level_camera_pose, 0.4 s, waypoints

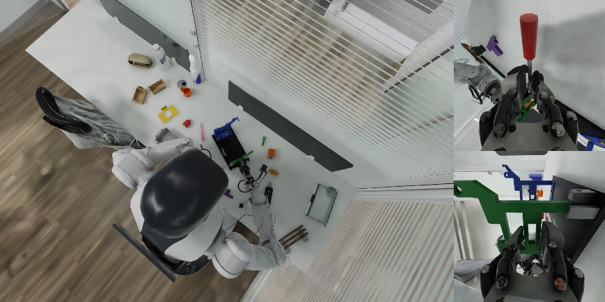R 91 1227 214, -37 0 93, 1 100 0, 28. L -83 1277 154, 49 75 -44, -28 61 74, 5. Camera 1312, 1 98 22, 100 -1 0
R523807304463500593501600500028 L479819289549575456472561574005

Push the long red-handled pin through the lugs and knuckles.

R523807304464501593501600500026 L481820286555569453465570562000
